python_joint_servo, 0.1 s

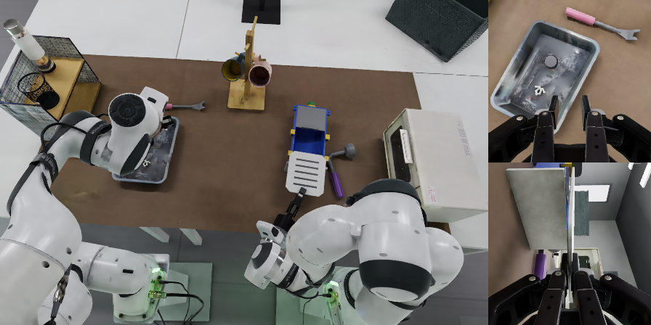R joints 47 15 33 -153 -74 78 80, 296 -185 83, 89 -46 -1, 0 -1 100, 5. L joints -9 -41 -11 -151 10 130 -45, 414 319 252, 40 18 -90, 43 -90 0, 30. Camera -40 12 1045, 41 1 -91, 6 -100 1
right.servo_j([0.816, 0.265, 0.579, -2.679, -1.299, 1.355, 1.393])
right.gripper.move(0.005)
left.servo_j([-0.151, -0.722, -0.188, -2.636, 0.179, 2.266, -0.787])
left.gripper.move(0.030)

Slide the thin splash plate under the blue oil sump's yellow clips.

right.servo_j([0.817, 0.201, 0.599, -2.711, -1.272, 1.389, 1.363])
right.gripper.move(0.000)
